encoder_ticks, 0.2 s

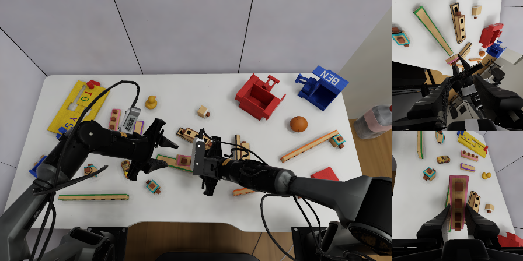R joints 55 96 -43 -20 -3 -13, 227 32 121, 37 60 -71, 92 -16 34, 31. L joints -18 72 -51 -43 60 -47, 216 105 234, 9 -65 -75, 72 -48 50, 53. Camera 12 8 854, 40 3 -92, 0 -100 -4
2672,3136,1562,1822,2011,1898,31,1847,2873,1464,1560,2733,1515,53

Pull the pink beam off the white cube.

2721,3196,1457,1910,2202,1856,0,1860,2870,1436,1712,2727,1490,53
